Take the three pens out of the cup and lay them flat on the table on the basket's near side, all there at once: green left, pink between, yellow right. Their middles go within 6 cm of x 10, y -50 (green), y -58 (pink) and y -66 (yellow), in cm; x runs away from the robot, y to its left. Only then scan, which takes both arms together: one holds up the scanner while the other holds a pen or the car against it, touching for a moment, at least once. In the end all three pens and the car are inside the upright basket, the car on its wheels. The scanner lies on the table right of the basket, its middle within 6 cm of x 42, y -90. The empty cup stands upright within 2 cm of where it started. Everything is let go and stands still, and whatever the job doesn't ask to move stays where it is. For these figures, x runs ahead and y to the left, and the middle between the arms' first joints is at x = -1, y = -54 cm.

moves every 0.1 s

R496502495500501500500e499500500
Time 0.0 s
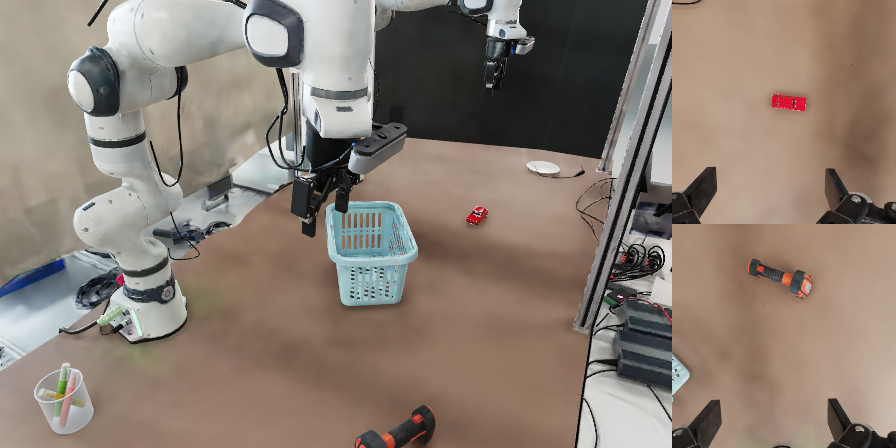C531 R496601410493600503445499416088e405556472 L627608632500600498448498415088e531555703

R485509483500506501500e495499499
R466519464501512501500e488497497
R442532444501520501500e480495497
R417544428501527501500e471493498
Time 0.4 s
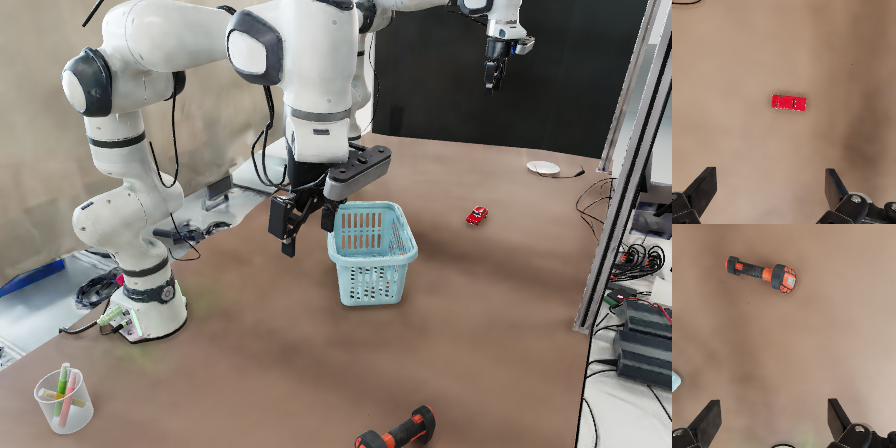C531 R486607399491599505436498423088e403556470 L627608632500600498448498415088e531555703

R390554424502534501500e463491503
R414540450501526500500e469492507
R400545459502529500500e465491513
R385553469502534499500e461491519
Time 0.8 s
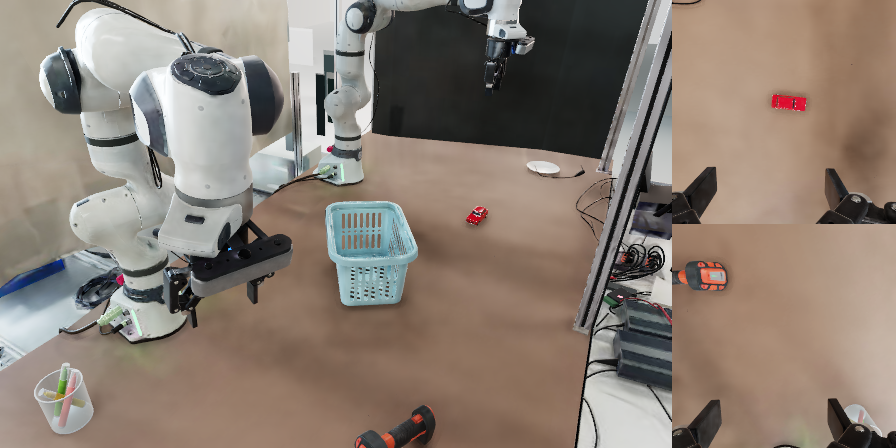C531 R455621378490599511416498446088e395555468 L627608632500600498448498415088e531555703

R410541483501527498500e468492519
R388552489502532498500e464492523
R374560502503537497500e462492529
R405547508501529497500e470494526
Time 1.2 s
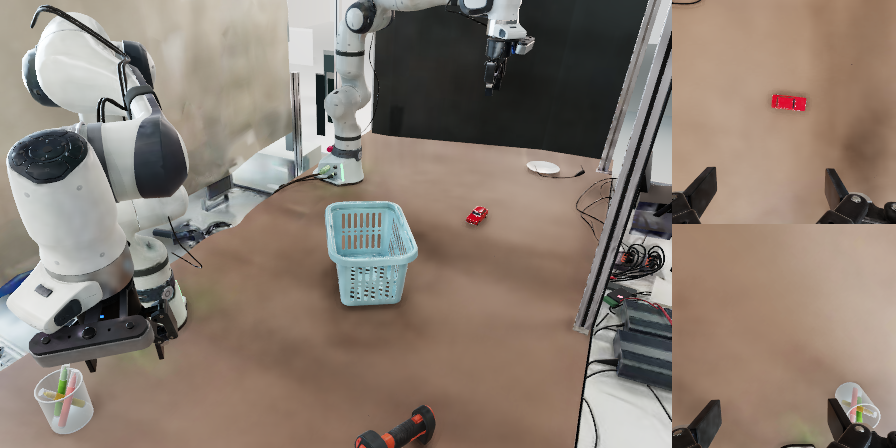C531 R419638371494598518403498476088e387553471 L627608632500600498448498415088e531555703

R393555521502533496500e469494531
R392560538502537495500e470495537
R386568555503542494500e470496543
R419550548501531494500e477497537
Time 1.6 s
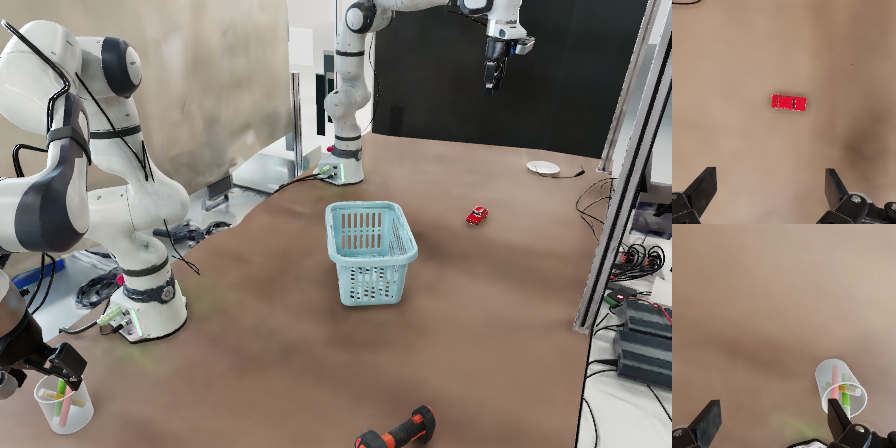C531 R383656379503597524401500511088e379552477 L627608632500600498448498415088e531555703

R431549556501531494500e481498540
R446546560500530494500e485499541
R452547565500532494500e488500542
R460545565500530494500e490500541
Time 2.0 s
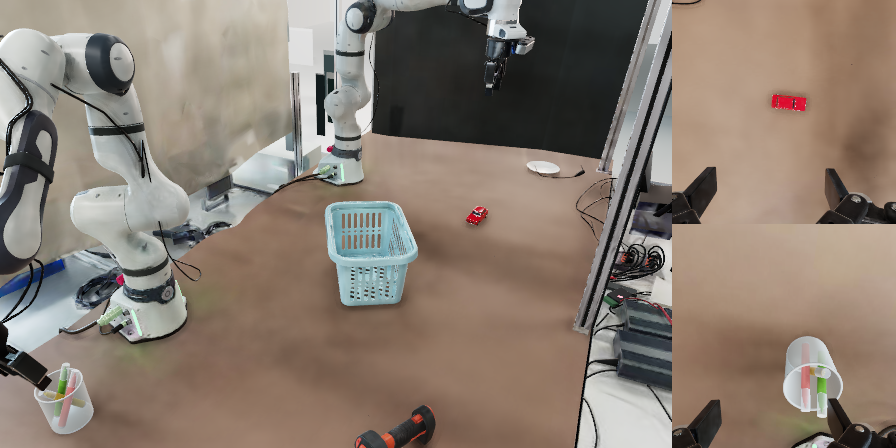C531 R362672396514596525408503540088e375552484 L627608632500600498448498415088e531555703

R474535555499525495500e493501537
R489521537498518496500e496501531
R500509519497511498500e499501524
R505501506496506499500
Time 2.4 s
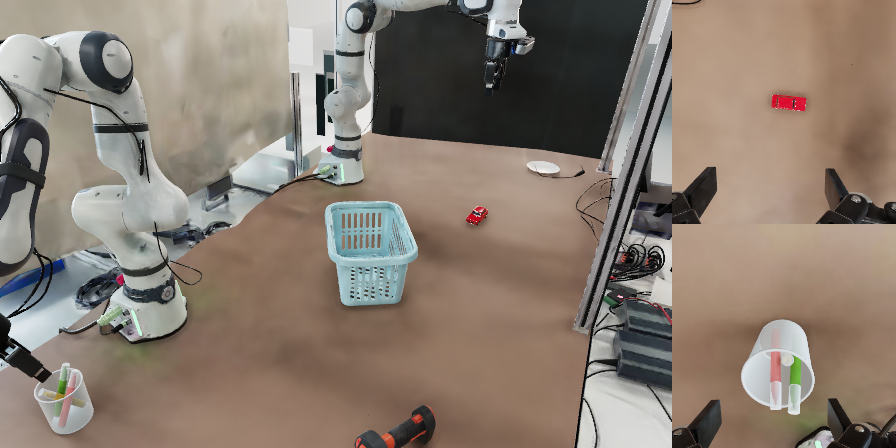C531 R356680409521595524416505554088e373552490 L627608632500600498448498415088e531555703

R506497499496504500500
R505497498497503500500
R504497498497503500500
R504497498498503499500
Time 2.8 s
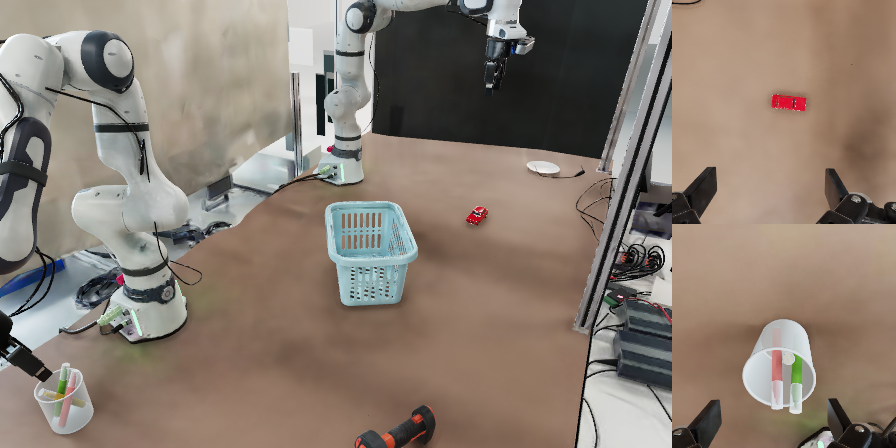C531 R357680409522595523417506555088e373552491 L627608632500600498448498415088e531555703

R504498498498503499500
R504498499498502500500
R503498499498502500500
R503498499498502500500
R503498499498502500500
R503498499498502500500
R503498499498502500500
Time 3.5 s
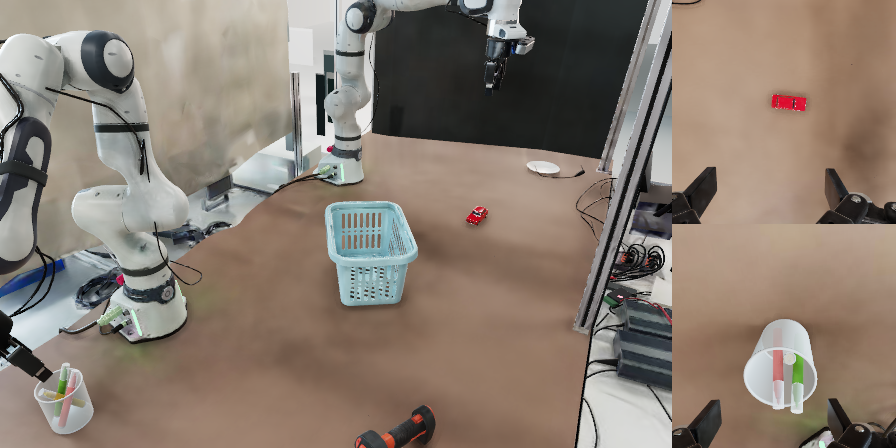C531 R357680408522595522417506556088e373552491 L627608632500600498448498415088e531555703

R503498499498502500500
R502498499
R501498500
hold
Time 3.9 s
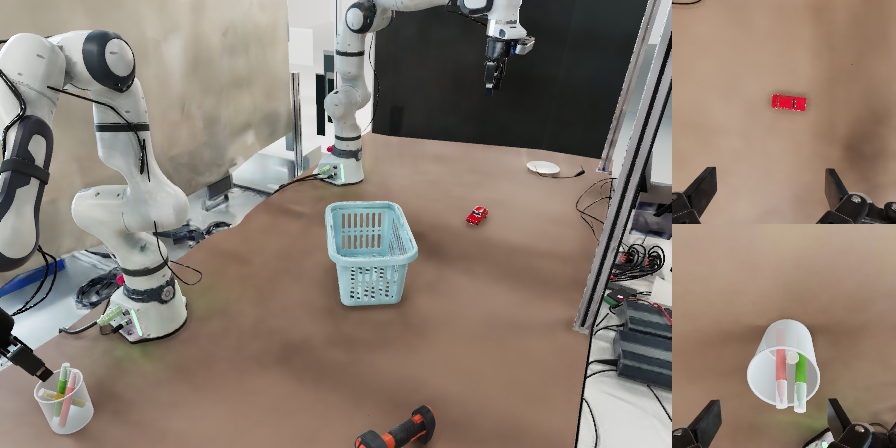C531 R358679408522595521418507556088e373552492 L627608632500600498448498415088e531555703

hold
hold
hold
hold
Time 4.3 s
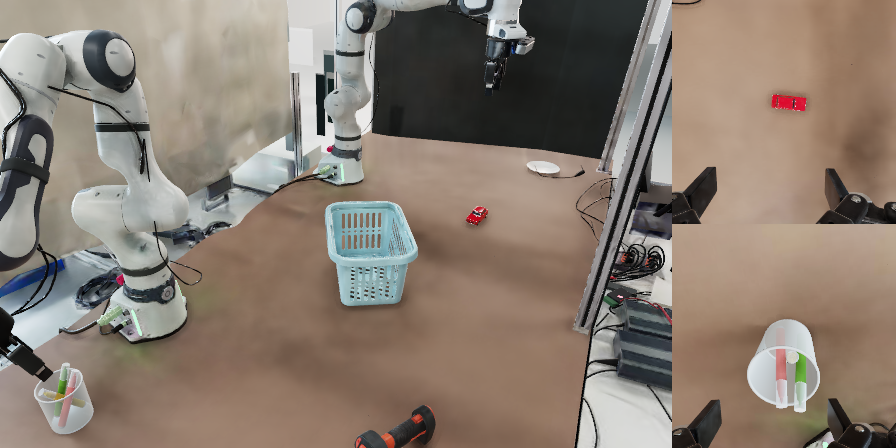C531 R357679408522595521418507557088e373552493 L627608632500600498448498415088e531555703

hold
hold
hold
R501503502500500499460
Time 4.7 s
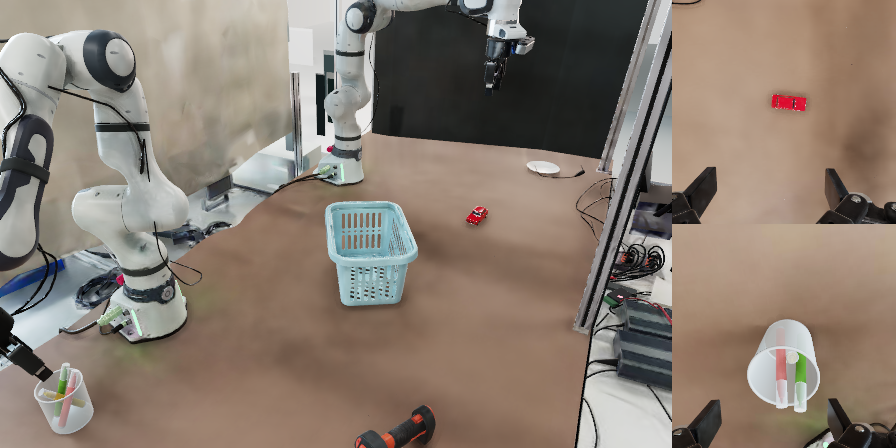C531 R358679408522595520418507557087e373552493 L627608632500600498448498415088e531555703

R502506503500500499460
R502509505500500498460
R502510506500500498460
R501510506500499498460
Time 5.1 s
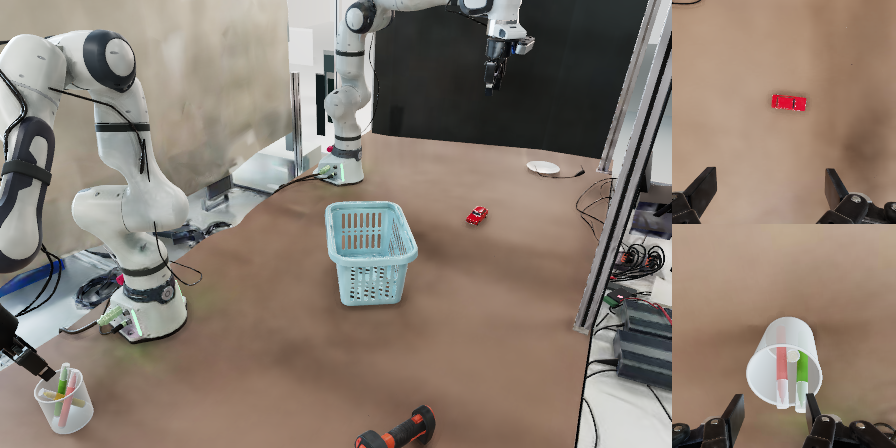C531 R359681410523595520419508558050e373552493 L627608632500600498448498415088e531555703

R500511506500499498467
R500513505500499498477
R501515505500498498487
R501519505
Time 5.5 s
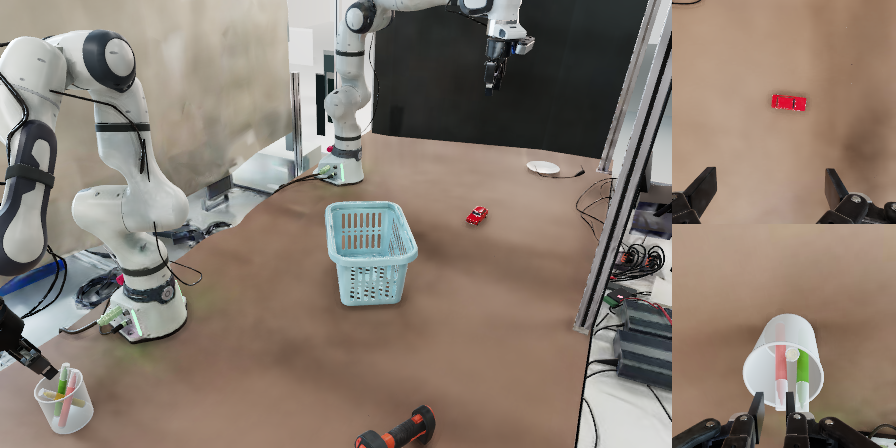C531 R360684411524595520419508559022e373552493 L627608632500600498448498415088e531555703

R502522505
R502524505
R502525504
R500519502
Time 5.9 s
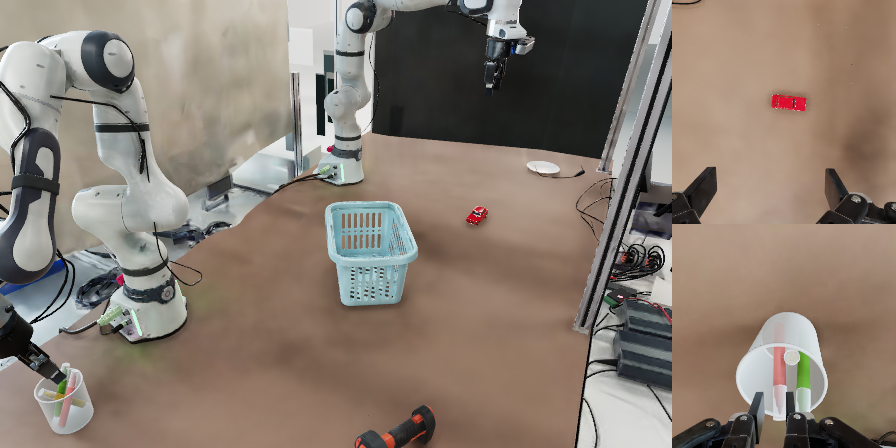C531 R361689413525595519420509559022e373552491 L627608632500600498448498415088e531555703

R499513500
R498508499
R498505498
R499503498
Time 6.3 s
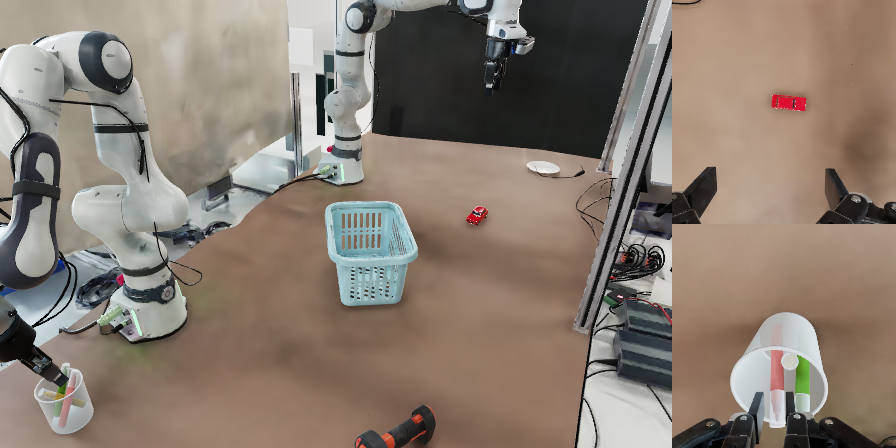C531 R361691413525595520419509558022e373552489 L627608632500600498448498415088e531555703

R499502498
R500507499
R501512500
R502517501
R503520503
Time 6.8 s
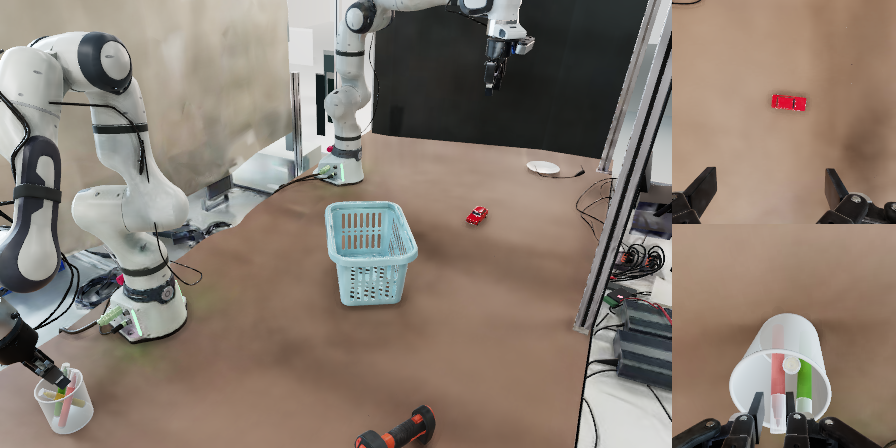C531 R362694414525595519419509558022e373552487 L627608632500600498448498415088e531555703

R503521503
R503519503
R502516502
R501514502
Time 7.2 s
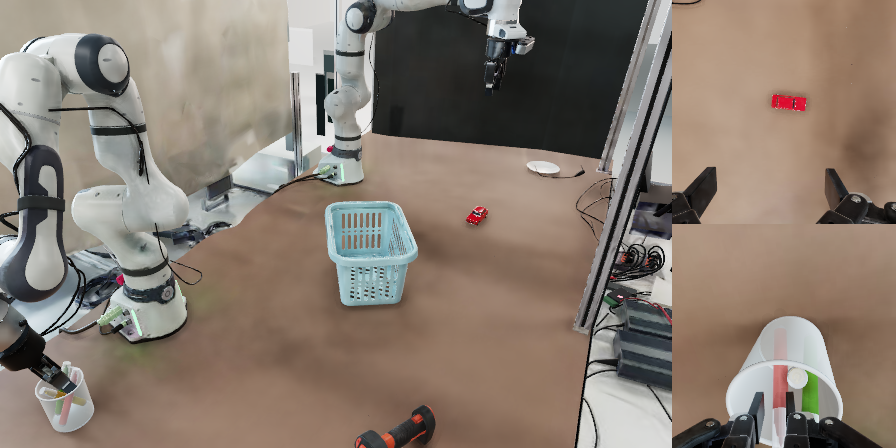C531 R363698414525595520419509558022e373552484 L627608632500600498448498415088e531555703

R501513502
R501511502
R501511502
R501510502
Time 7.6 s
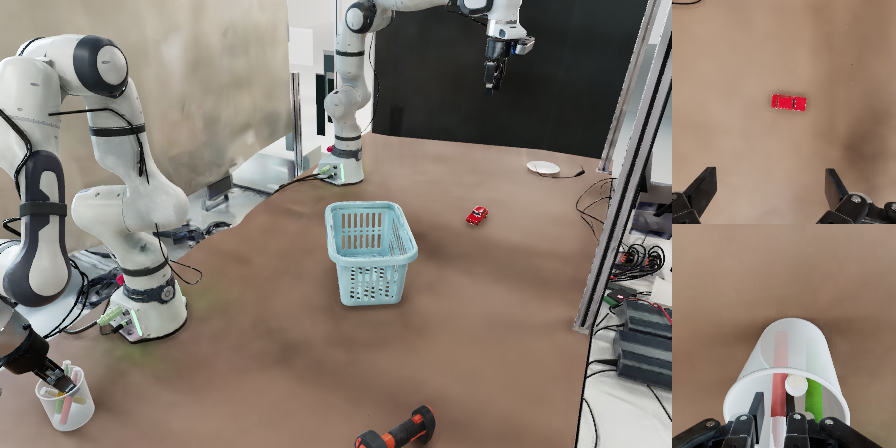C531 R364701415525595520419509558022e374552481 L627608632500600498448498415088e531555703

R500508501
R500506501
R499504500
R499504500
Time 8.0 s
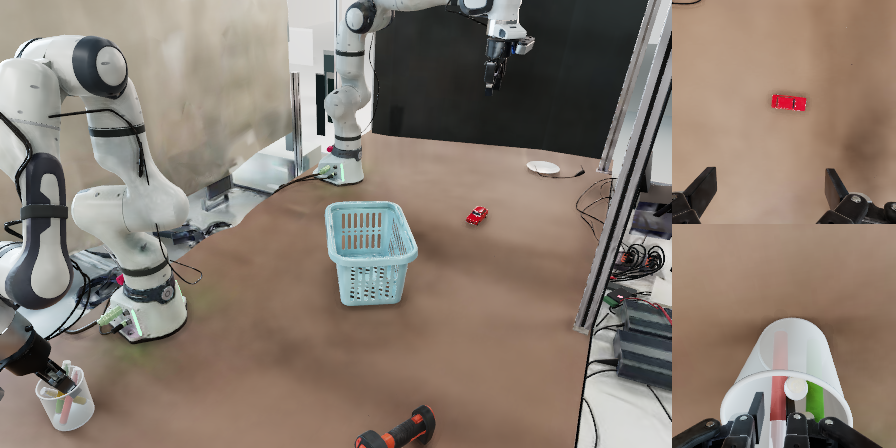C531 R364702415525595520419509558022e374552480 L627608632500600498448498415088e531555703

R499503500
R499503500
R499503500
R499503500
R499503500
R499503500
R499502499
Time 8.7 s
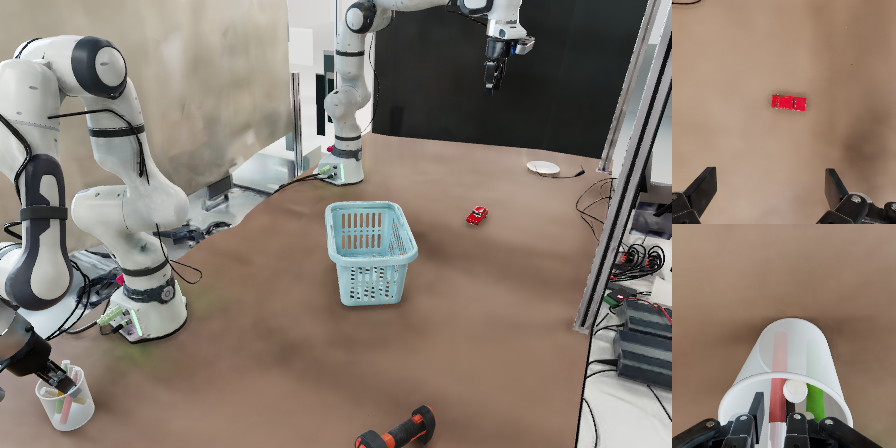C531 R364702416525595520418509557022e373552480 L627608632500600498448498415088e531555703

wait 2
R499499498
R499499498
R499499498
R499499498
R499499498
R499499498
R499499498
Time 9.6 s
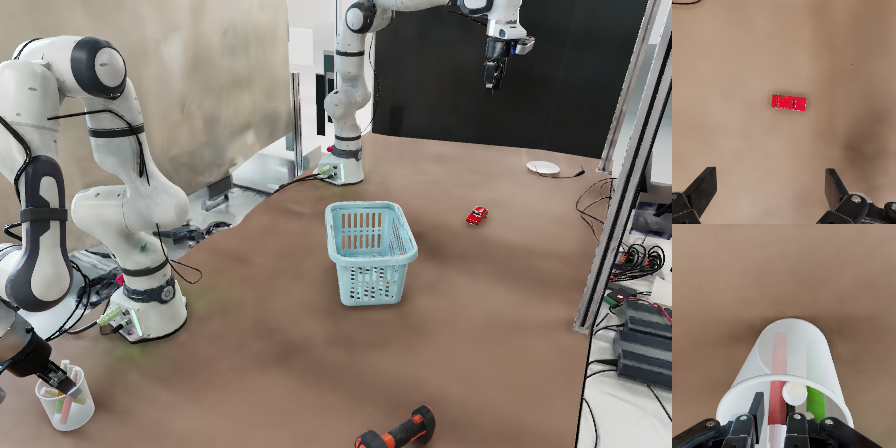C531 R364703416525595521418509557022e373552479 L627608632500600498448498415088e531555703

R500499498
hold
hold
hold
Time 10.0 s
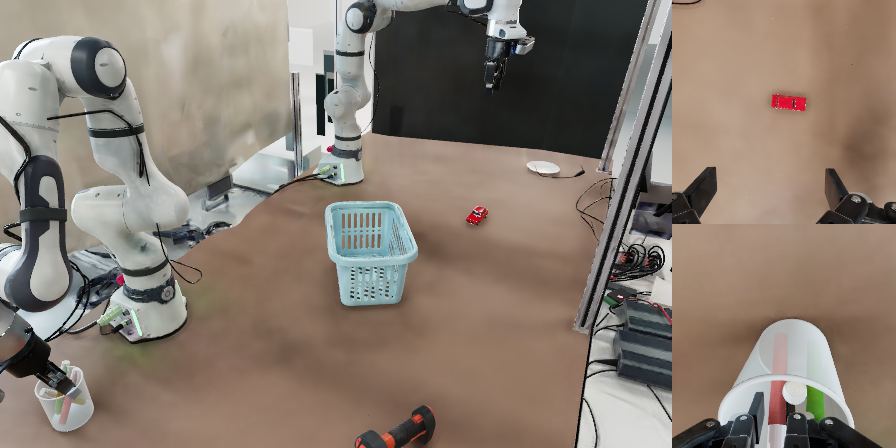C531 R364703415525595520418509557022e374553479 L627608632500600498448498415088e531555703

R500500501501500500478
R500500501500500500478
R500499501500500500480
R500499501500500500486
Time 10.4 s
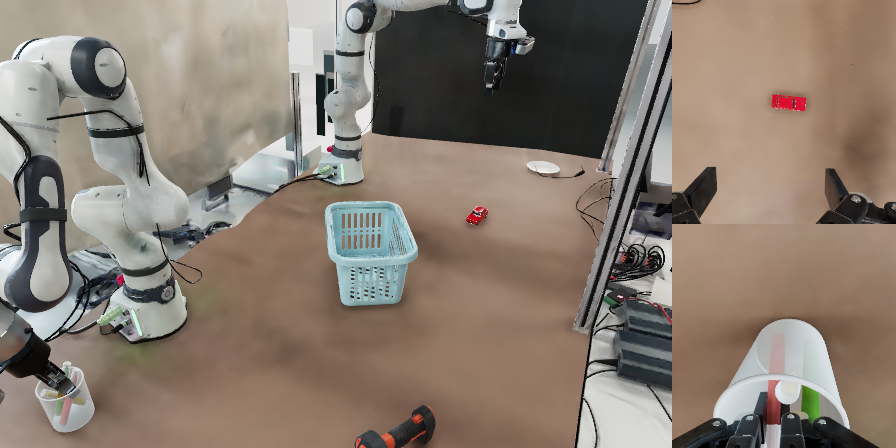C531 R364703415525595520418509557015e374552479 L627608632500600498448498415088e531555703

R500499501500500500486
R500499501500500500486
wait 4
R500492501
R500484502
R500477503
R499471504
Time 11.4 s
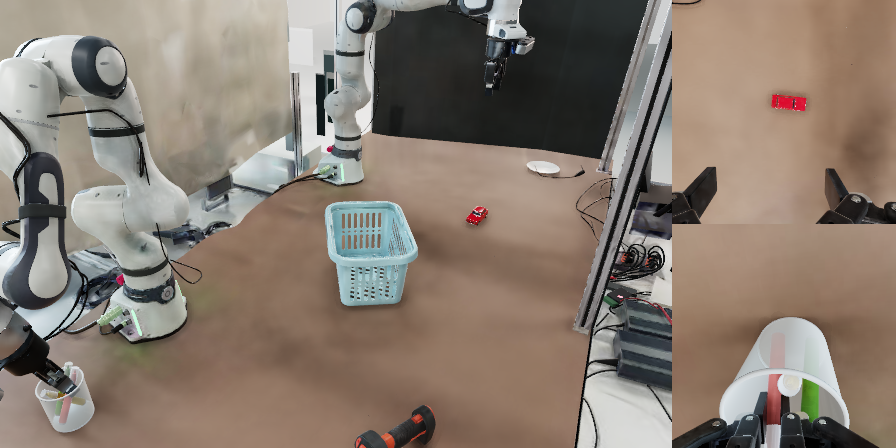C531 R364699415525595521418510556015e373552483 L627608632500600498448498415088e531555703

R499468506
R499468507
R501462511
R503458515
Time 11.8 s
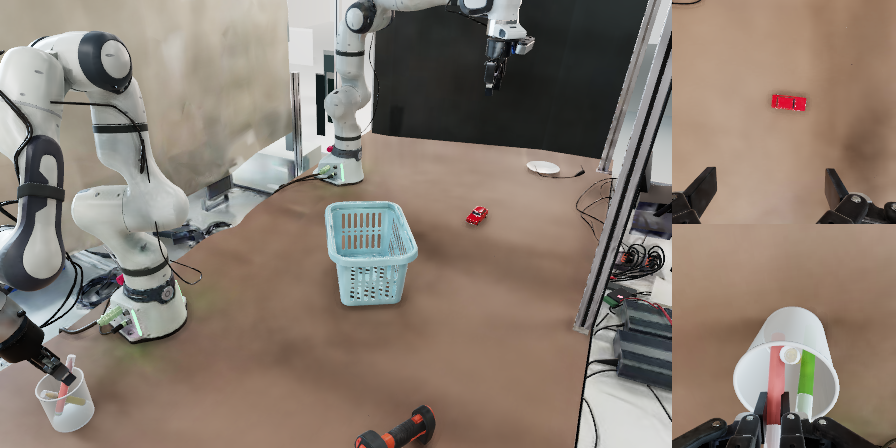C531 R364692416526594521418511556015e373552491 L627608632500600498448498415088e531555703

R505448516
R506441516
R503439510500502502490
R500441505500502503490
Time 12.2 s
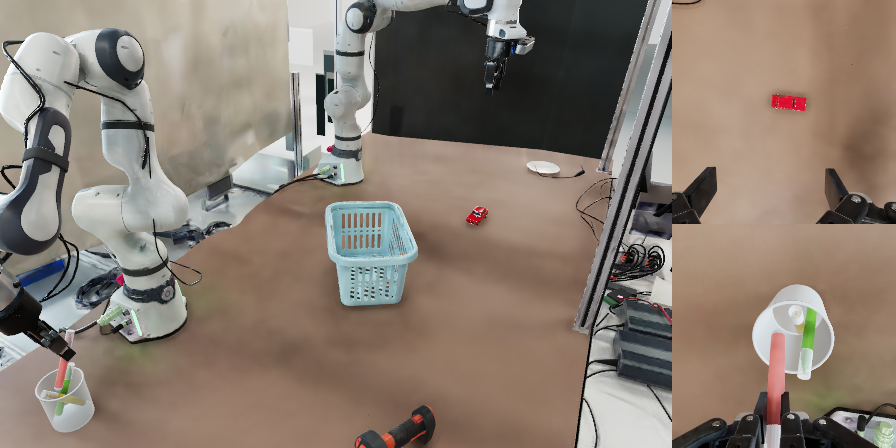C531 R366677418528594521418512556015e373554505 L627608632500600498448498415088e531555703

R496452501500502503490
R494462499501502504490
R494477500501502504490
R494488502502502504490
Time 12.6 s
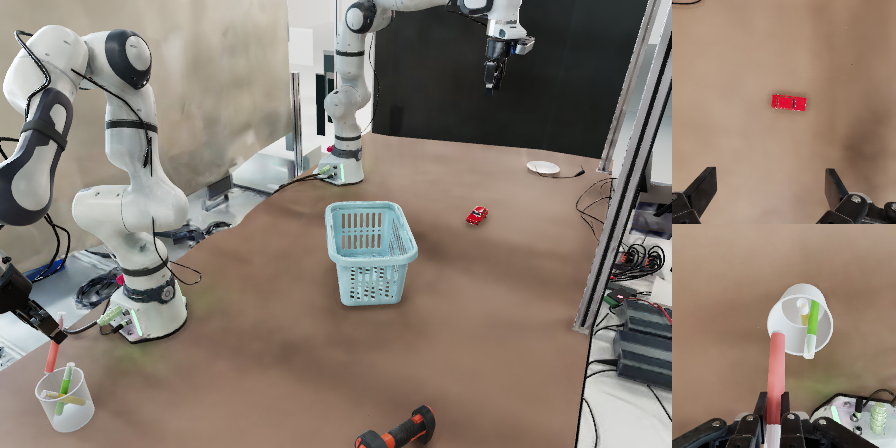C531 R366666417528594519418513556015e374556512 L627608632500600498448498415088e531555703

R494495504503501503490
R495498505503501503490
R495498505503501503490
R494498504502501503490
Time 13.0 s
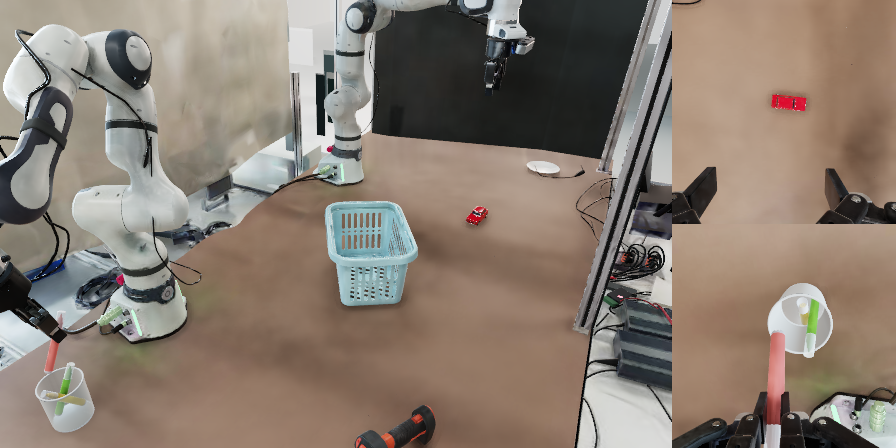C531 R366665417528594519418513556015e374556512 L627608632500600498448498415088e531555703

R494498504502501503490
R494498504502501503490
R494498504502501503490
R494498504502501503490
R495498503502502503490
R497498502501501502490
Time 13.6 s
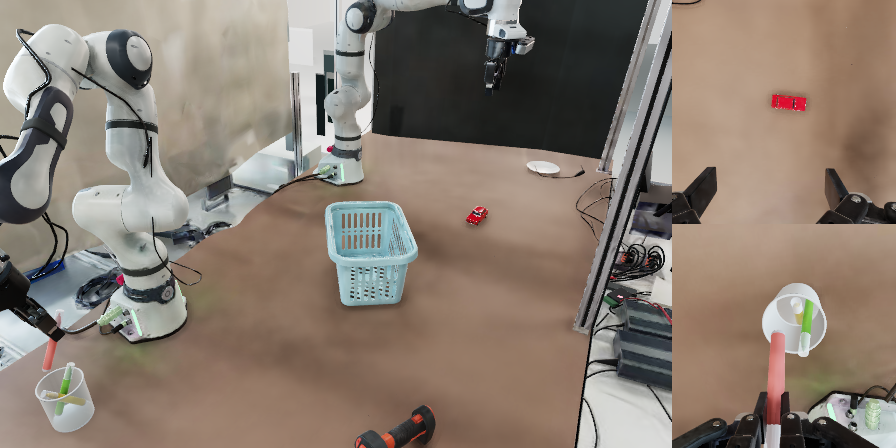C531 R365665417526594520418511557015e374556512 L627608632500600498448498415088e531555703

hold
hold
hold
R502500500501500502490e500500500
R508500497501498504490e499499497
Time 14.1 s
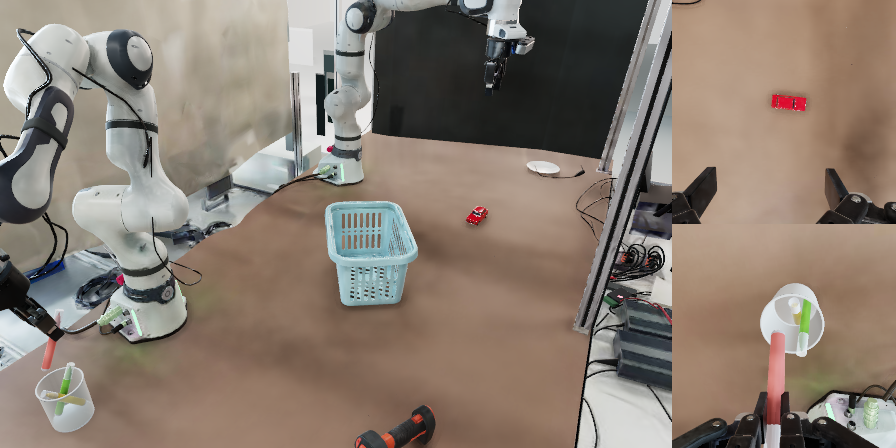C531 R365665418525595521418509557014e374556512 L627608632500600498448498415088e531555703

R517499492502495506490e497498494
R529499487502491509490e494497489
R542499482502487513490e492496483
R555499478501484516490e492495477
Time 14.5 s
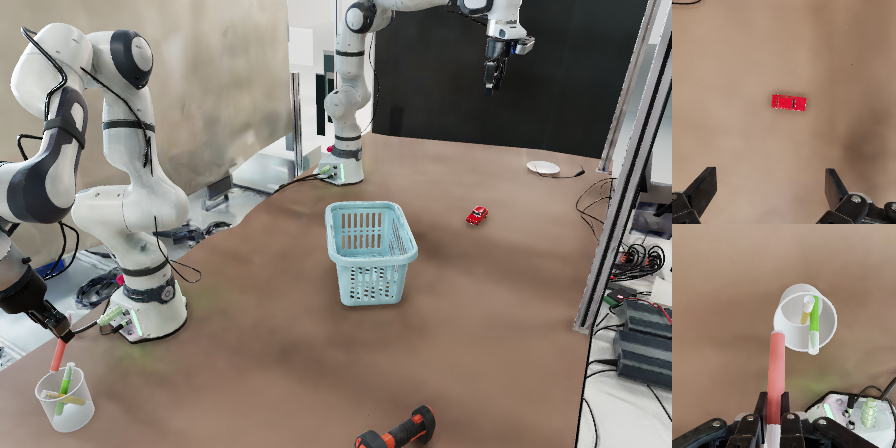C531 R373664415514596524413500549014e374556511 L627608632500600498448498415088e531555703

R568500477499481519490e493493472
R581500478496478521490e496493467
R594501482493476521490e500492465
R607501490489474520490e504492464
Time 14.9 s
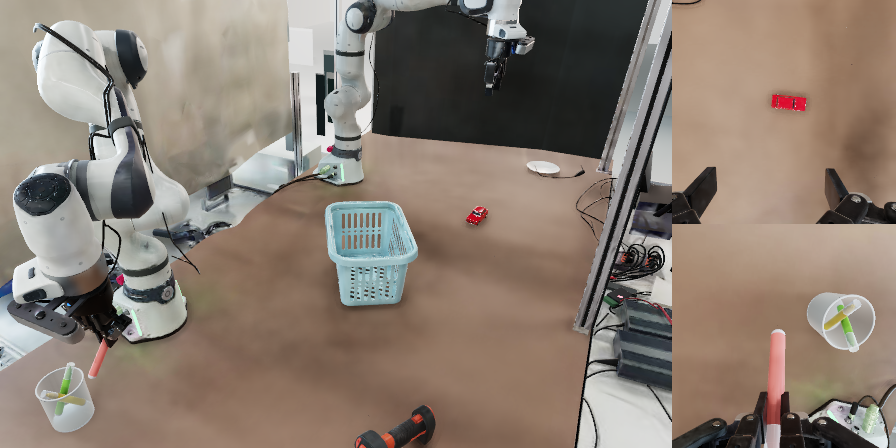C531 R397662411488597520406482529014e372554505 L627608632500600498448498415088e531555703

R618501502486472518490e509493465
R626501517483471516490e513494467
R632500536480469512490e516494471
R633501556479468508490e519495475
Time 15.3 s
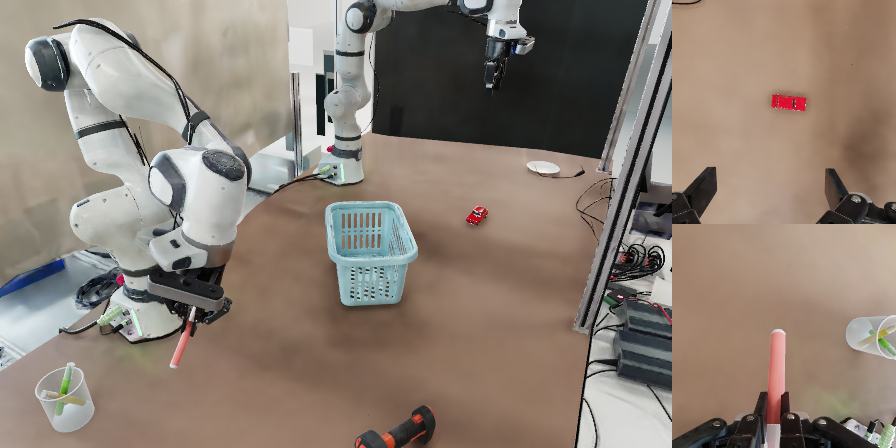C531 R435661418468595495405469505014e374553498 L627608632500600498448498415088e531555703

R594502544485477504490e516497482
R590503558486477501490e517497486
R588503573486476497490e518498489
R595504599484472494490e520498491
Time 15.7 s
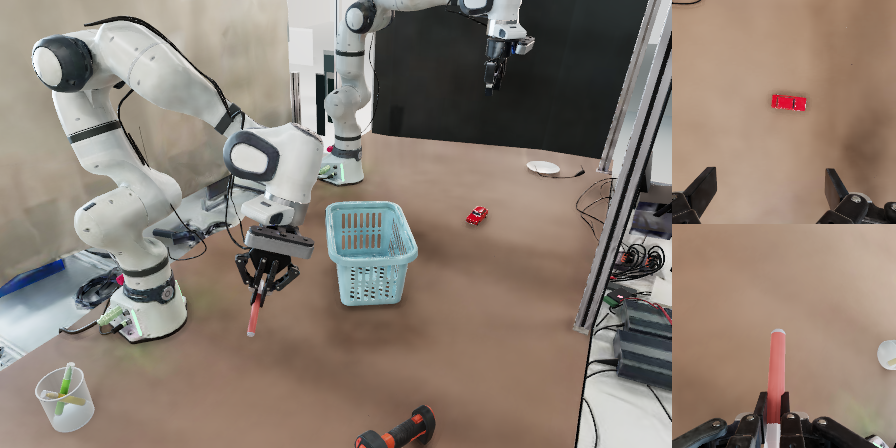C531 R463659438471591470407466486014e377552495 L627608632500600498448498415088e531555703

R571505581489478495490e516499493
R562505593490478494490e516499496
R553505599492477492490e516499498
R549506614492475490490e517500500
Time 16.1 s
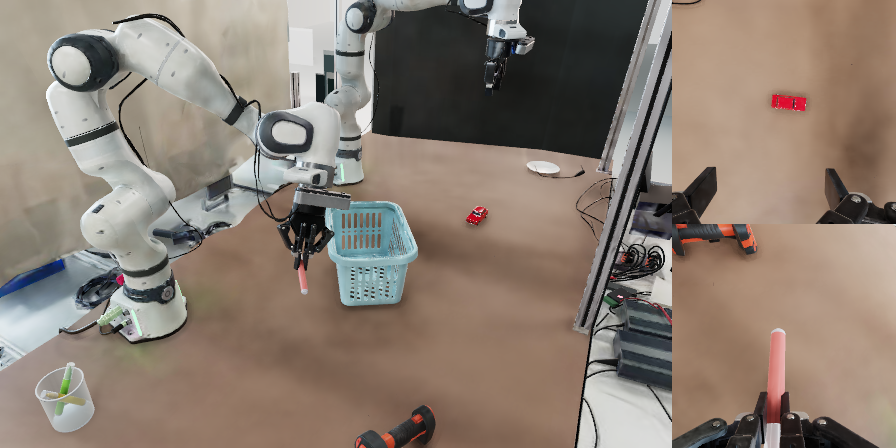C531 R481659468487587453410470468014e379552495 L627608632500600498448498415088e531555703

R539507624494474490490e516500502
R526507618495477490490e514500504
R516507601498480492490e513500504
R510507577500485494490e512500503
